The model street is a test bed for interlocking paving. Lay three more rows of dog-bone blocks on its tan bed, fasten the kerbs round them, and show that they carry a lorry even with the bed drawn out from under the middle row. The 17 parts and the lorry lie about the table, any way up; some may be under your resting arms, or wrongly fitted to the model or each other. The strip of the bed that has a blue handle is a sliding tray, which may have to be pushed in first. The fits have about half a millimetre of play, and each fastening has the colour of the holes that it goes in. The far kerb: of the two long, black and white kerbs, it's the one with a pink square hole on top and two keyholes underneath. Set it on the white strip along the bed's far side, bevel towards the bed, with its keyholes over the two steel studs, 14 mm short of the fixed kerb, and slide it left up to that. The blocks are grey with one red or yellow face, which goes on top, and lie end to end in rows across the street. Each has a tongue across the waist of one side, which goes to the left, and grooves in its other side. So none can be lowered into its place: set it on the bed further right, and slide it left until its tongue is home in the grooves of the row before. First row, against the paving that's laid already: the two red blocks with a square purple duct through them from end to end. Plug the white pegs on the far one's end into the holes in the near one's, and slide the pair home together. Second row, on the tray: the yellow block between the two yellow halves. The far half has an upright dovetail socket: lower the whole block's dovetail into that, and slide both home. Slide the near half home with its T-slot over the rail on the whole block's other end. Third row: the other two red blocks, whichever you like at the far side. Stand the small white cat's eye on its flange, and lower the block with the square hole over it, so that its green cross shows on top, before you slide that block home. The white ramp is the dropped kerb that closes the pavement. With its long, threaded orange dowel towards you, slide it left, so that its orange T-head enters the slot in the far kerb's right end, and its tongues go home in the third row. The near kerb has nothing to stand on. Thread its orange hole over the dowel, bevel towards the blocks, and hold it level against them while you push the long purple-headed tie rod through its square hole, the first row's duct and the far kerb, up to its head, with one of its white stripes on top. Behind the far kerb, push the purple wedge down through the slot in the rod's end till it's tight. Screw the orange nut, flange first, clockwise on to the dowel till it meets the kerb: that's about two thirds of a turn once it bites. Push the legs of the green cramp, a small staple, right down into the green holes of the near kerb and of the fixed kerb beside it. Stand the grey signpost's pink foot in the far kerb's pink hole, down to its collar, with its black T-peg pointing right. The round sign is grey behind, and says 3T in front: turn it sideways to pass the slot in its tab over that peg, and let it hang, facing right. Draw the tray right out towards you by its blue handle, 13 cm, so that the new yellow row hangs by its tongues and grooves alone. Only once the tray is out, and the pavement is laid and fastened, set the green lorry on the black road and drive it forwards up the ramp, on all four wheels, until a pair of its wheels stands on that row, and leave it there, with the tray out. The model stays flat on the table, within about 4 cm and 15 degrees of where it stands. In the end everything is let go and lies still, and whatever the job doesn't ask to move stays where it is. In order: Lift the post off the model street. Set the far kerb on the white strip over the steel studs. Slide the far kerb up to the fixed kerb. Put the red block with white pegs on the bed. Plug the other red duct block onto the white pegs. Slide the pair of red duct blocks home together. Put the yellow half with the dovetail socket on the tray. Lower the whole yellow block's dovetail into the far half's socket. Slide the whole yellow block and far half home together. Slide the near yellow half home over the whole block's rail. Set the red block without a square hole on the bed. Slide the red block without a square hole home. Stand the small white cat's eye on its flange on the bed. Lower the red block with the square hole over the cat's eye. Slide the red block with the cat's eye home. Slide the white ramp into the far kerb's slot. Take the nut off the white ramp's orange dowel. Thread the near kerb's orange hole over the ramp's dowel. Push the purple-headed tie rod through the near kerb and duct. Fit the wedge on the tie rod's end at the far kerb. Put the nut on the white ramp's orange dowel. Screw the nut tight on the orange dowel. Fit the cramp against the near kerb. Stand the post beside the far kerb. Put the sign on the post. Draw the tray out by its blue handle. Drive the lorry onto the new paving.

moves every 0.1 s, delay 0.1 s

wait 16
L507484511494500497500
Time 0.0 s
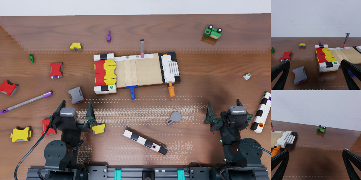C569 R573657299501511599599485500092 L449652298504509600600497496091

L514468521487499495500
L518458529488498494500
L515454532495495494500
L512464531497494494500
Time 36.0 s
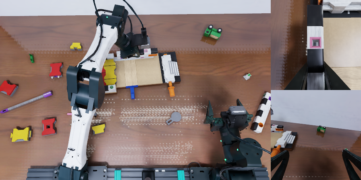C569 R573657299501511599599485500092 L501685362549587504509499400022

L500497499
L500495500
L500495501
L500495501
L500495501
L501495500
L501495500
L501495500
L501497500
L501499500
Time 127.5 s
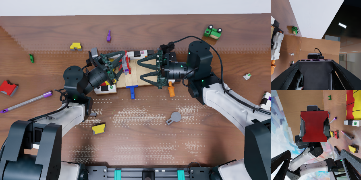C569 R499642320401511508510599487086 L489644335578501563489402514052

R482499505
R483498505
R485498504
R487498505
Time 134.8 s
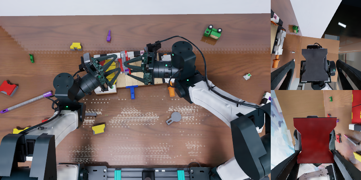C569 R488643322401512510510599487052 L482643329578500562489402514075

L491501497
L494502499
L495502500
L495502500
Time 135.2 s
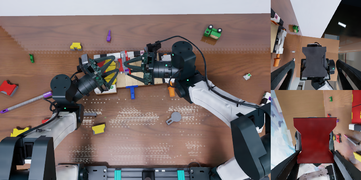C569 R488643322401512510510599487052 L481643328578500562489402514075

L495502500
L495502500
L495501501
L495501501
L495501501
L495501501
L495501501
L495501501
L496501501
L497501500
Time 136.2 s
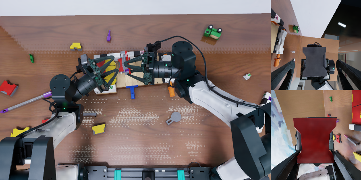C569 R488643322401512510510599487052 L480643328578500562489402514075

hold
hold
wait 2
L491498507502494506500
L482495514505489511500
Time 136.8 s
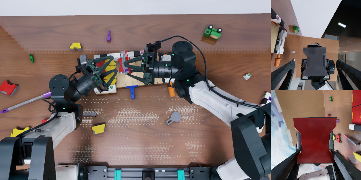C569 R488643322401511510510599487052 L480644328578501563490402515075

L475488518510485516500
L471480522514483519500
L469477522515483522500
L468477521514484523500
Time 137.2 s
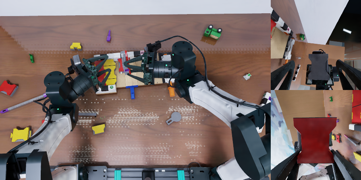C569 R488643322401511510510599487052 L473645331569511571500401515075

R490506510499503495490 L468478517513485524500
R480512519499507489490 L469479514512486525500
R479508522502508490490 L476481512511489520500
R475508526507508487490 L476481509510490521500
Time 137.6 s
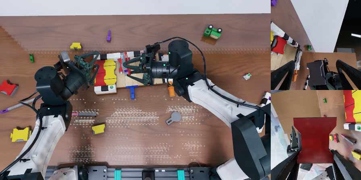C569 R487645324403519513516597481052 L464642333556520580519402511075

R476521528504509482490 L473484505507490523500
R477528527504509478490 L469483501506489526500
R480528524507508476490 L467480500507490528500
R485527520509505475490 L467482498506491529500
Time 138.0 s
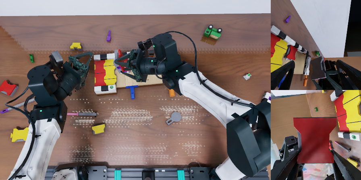C569 R481650328410538520533592477052 L457642332544530585536408514075

R487526517510503475490 L467485496505491530500
R490528514509502475490 L468487494504492530500
R492530512509501474490 L468488492503493530500
R495531509508499474490 L468489491501493530500
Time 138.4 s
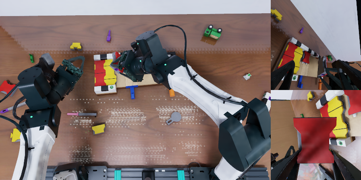C569 R479657330423559524556580479052 L448642327529540587557420518075

R496531508508498474490 L468490489500494530500
R498531506508497474490 L468492487499495530500
R499531505508496473490 L468493485497495530500
R502530502508495473490 L470494482495497530500
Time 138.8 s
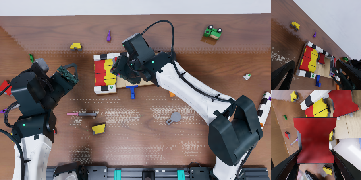C569 R479665328441577524575563482052 L440644321513550586573437525075

R503529502508494473490 L470494481495498530500
R506527501507493474490 L471493479494499530500
R507526501507492474490 L473494477492500529500
R509523499506491474490 L474495476491500528500
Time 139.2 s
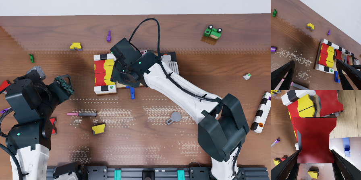C569 R481672325462589524590542490052 L433646313498560580586460532075

R509521499506490474490 L474494475490501528500
R504516502505492481490 L480491484494501521500
R504516503505492483490 L482491486494502519500
R505516502504493484490 L484492485493502517500
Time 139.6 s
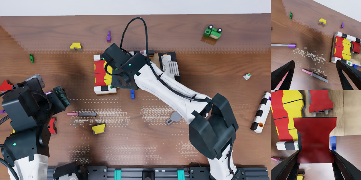C569 R485675323480595525598521499052 L428648304486566574592482534075

R505517500503493484490 L485493484493501517500
R502515500502494487490 L487490490495501514500
R501517502502495490490 L490489495498501510500
R500518503501497492490 L492489499499500507500
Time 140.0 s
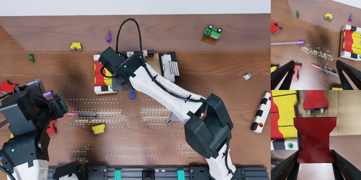C569 R487677322489596526599510505052 L425649299480570569594495533075

R499520502501497493490 L494489501500500505500
R499523501500497493490 L495490501500500504500
R499524500500497493490 L496490501500500504500
R500526499499498493490 L496490501500500504500
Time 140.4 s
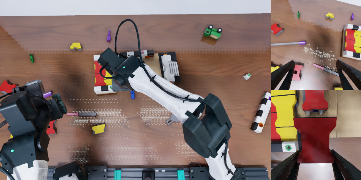C569 R487678323491596527600507506052 L425649299479569569595497532075

R501527498499498493490 L496490501500499504500
R502525497498498493490 L496490501500499503500
R502523497498498493490 L497490502500500503500
R502522497498498493490 L497489502500500503500
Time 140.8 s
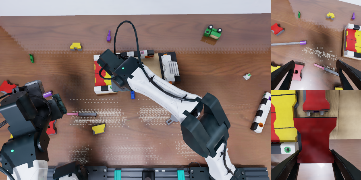C569 R487680323492596528600506507052 L424649299478570568594498533075

R502521497498499493490 L497489502501500503500
R502521497498499494490 L497490502501500503500
R501520497498499494490 L497490502
R501520496498499494490 L497490502
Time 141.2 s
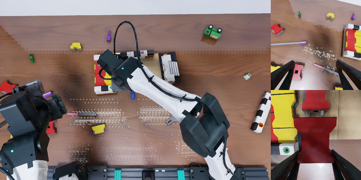C569 R487680323493596528600506508052 L424649299478569568594498533075

R501520496498499494490 L497491502
R501520497498499494490 L497491502
R502520497498499494490 L497491502
R502520497498499494490 L497491502
R502520497498499494490 L497491502
R502520497498499494490 L498491502
R502520497498499494490 L498495501
R502516497498499495490
R501509498499499497490
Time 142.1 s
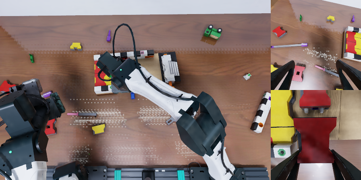C569 R487684323496596527600502508052 L424646299476568570594500533075

hold
hold
hold
hold
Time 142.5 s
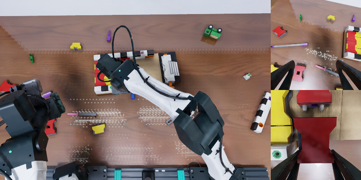C569 R487685322497596527600501508052 L423647299476568569594500533075

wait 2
R501504502
R501508505499501500490
R501509505
R501510507
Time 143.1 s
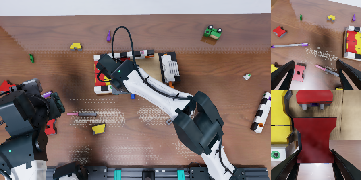C569 R488686322498597526600500509052 L423646299476568569594500533075

R500507508
R499506509500501502490
R500504508
R500504509
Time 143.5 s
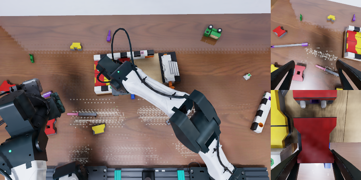C569 R487689322499597525600499509052 L423646299476568569594500533075

R499502512
R499501512
R499501511
R499501509
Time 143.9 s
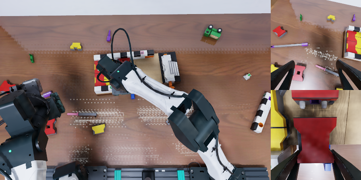C569 R487690323499597525600499510052 L423646299476568569594500533075

R499501509
R500501506
R499501503
R499501502
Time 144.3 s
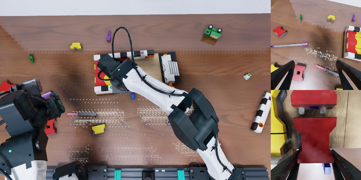C569 R487690325498597526600499509052 L423646299476568569594500533075

R499501502
hold
hold
hold
R499501502
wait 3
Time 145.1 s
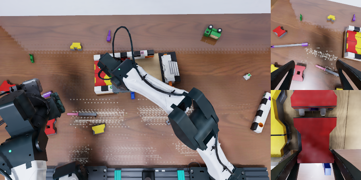C569 R487690325497597526600500508052 L423646299476568569594500533075

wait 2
R500500501
R500500502
R499500503
R500500503
R500500504
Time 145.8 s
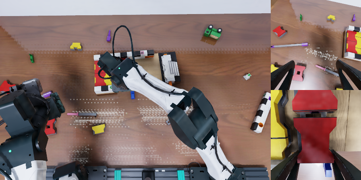C569 R487690326497597526600501508052 L423646299476568569594500533075

R501500504
R501500505
R501500506
R501500504
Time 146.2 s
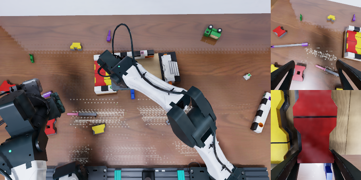C569 R486690328497597526600501508052 L423646299476568569594500533075

R502500502
R502501502
R502500502
R502500502
R502501502
R502501502
R502501502
R502500502
R502500502
R502500502
R502501502
R502501502
R502500502500500500514
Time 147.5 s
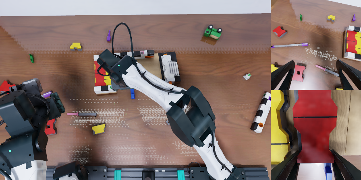C569 R486690328497597525600501508052 L423646299476568569594500533075

R502500502500500500511
R502500502500500500509
hold
R498499498
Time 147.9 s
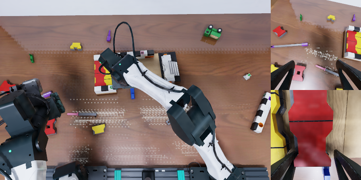C569 R487691329497597525600501508063 L423646299476568569594500533075

R498499498
R498485498
R498470498
R498458499500497500500
R496453502501495502500
